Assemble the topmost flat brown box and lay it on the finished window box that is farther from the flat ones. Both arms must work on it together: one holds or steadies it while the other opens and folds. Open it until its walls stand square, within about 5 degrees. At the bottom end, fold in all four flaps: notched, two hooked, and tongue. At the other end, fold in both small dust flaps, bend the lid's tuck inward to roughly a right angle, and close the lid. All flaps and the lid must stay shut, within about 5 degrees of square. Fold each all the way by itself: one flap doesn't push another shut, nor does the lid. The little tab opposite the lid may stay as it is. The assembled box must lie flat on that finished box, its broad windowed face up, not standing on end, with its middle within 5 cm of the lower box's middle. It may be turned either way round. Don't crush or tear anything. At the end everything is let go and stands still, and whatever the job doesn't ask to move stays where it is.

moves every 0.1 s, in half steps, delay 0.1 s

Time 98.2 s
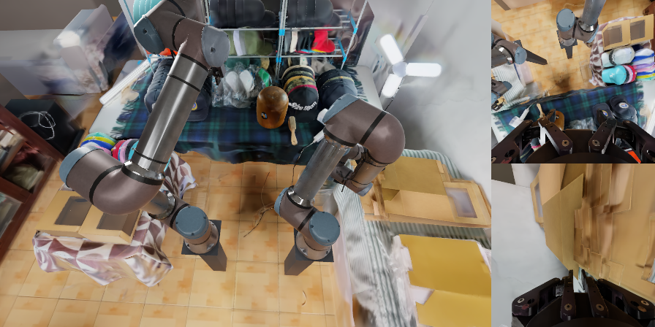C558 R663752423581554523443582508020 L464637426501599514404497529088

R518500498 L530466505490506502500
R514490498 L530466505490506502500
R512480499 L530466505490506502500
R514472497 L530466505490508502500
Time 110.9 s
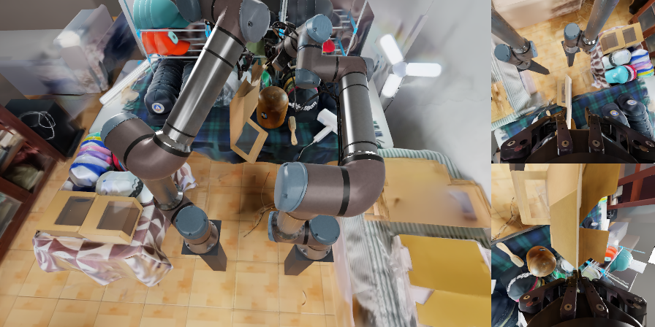C558 R520649470458572555429436529003 L489633427494600503408494538043

L534534495
L530530496503498503500
L522532497503500503477
L514532498502500501477
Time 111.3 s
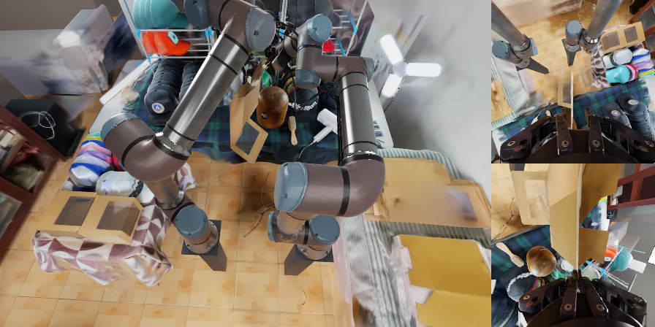C558 R520649470458572555429436529003 L493637426493600504408492537043

L508532498500500502477
L502532500
L500530500500500500489
L500526500
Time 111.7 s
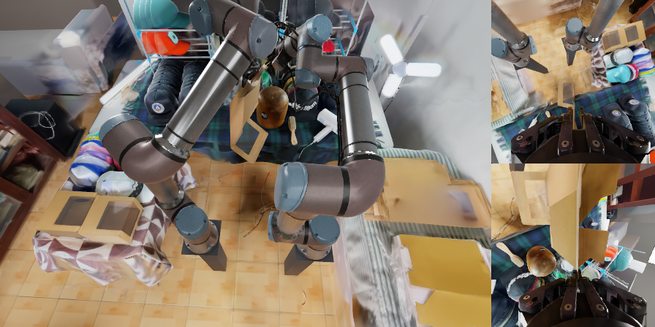C558 R520649470458572555429436529003 L493641426492600504408491537020

L500524500
L500522500
L498520500
L498518500
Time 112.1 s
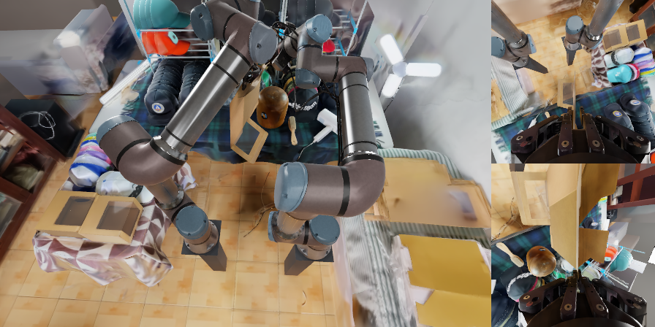C558 R520649470458572555429436529003 L494644426492600505408491537020

L498516500
L498514500
L498514500
L500512500
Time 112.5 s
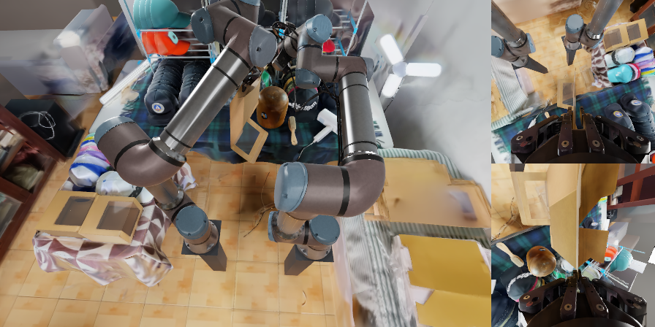C558 R520649470458572555429436529003 L493646426492600505408491537020

L500510500
L500510500
L500508500
L500508500
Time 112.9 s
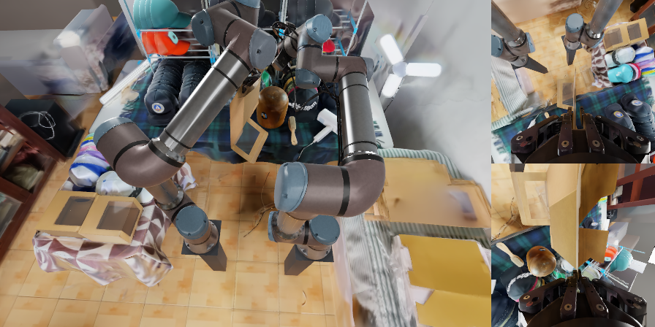C558 R520649470458572555429436529003 L493647427492600505408491537020

L498508500
L498508500
L498508500
L498508500
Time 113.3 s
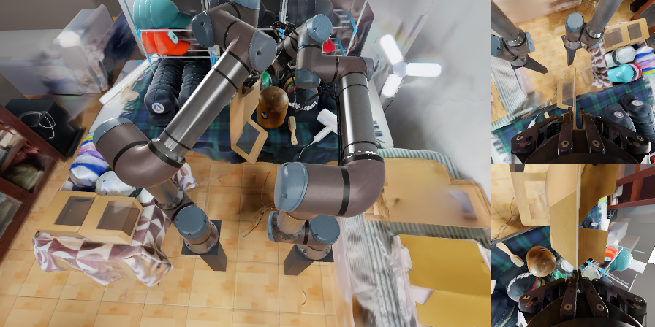C558 R520649470458572555429436529003 L493648427492600505408491537020

L500508500
L500508500
L500508500
L500506500500500500488
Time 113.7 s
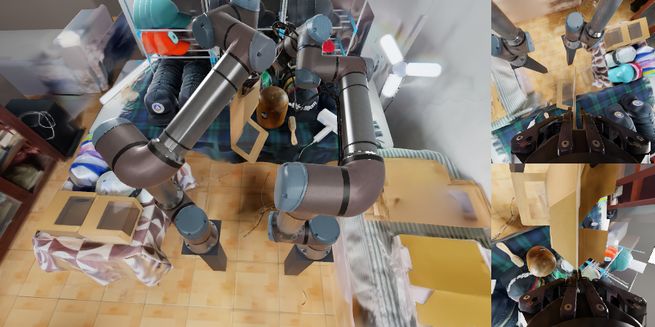C558 R520649470458572555429436529003 L493649427492600505408491537020

L500504500500500500488
L500502500500500500488
hold
hold
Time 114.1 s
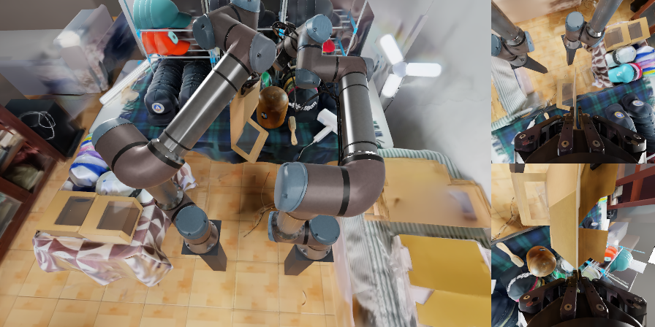C558 R520649470458572555429436529003 L493649427492600504408491537008

hold
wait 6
L500500500500500500492
L500500500500500500492
L500500500500500500492
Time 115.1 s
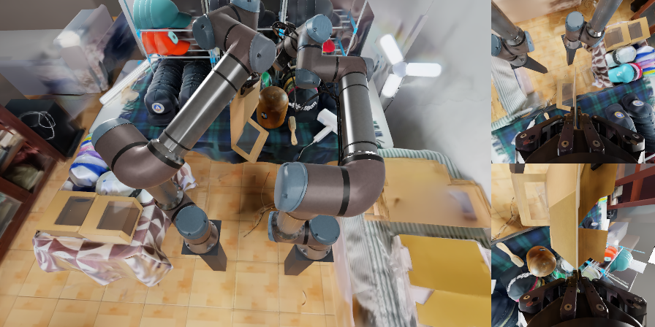C558 R520649470458572555429436529003 L493649427492600505408491537008

hold
hold
hold
hold
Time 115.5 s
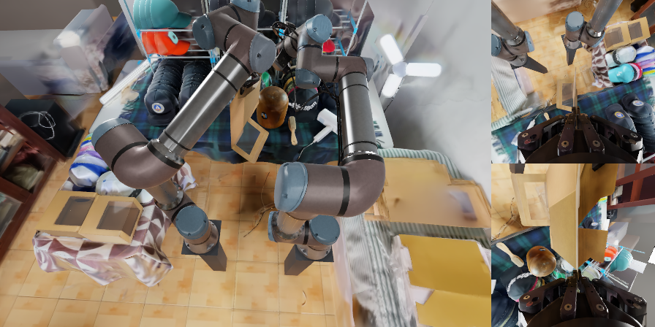C558 R520649470458572555429436529003 L493649427492600505408491537003

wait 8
R503500497 L494500501
R507500496 L491500504500500498498
R513500493 L485498506499500496498
R516500490 L482498509499500494498
R519502487 L478496512496500493498
R521502486 L477496514496500491498
R521504484 L475496517496500491498
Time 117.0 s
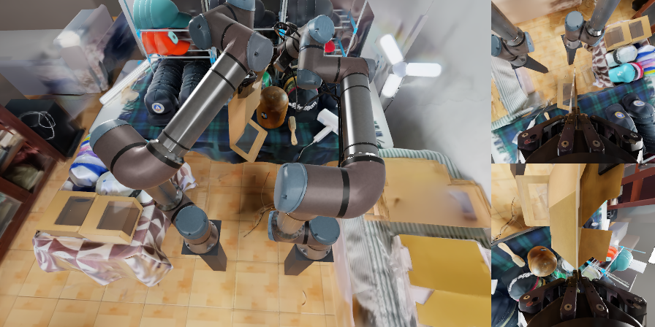C558 R522649469458572555429436529003 L491649428495600504408494538003

R522504482 L476494519496500491498
R522506482 L476494520496500491498
R522506480 L479494522496500491498
R519508479 L479492524495500489498
